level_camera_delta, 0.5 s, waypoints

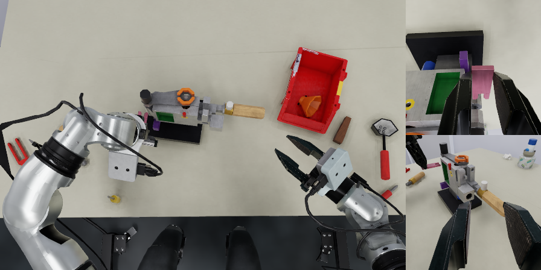R 152 638 149, -73 12 67, 68 0 73, 31. L -129 692 191, 0 97 25, -98 -4 18, 19. Camera 823, 0 97 26, 100 0 0

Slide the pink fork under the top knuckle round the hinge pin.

R500500500500500500499 L505493501502499497487
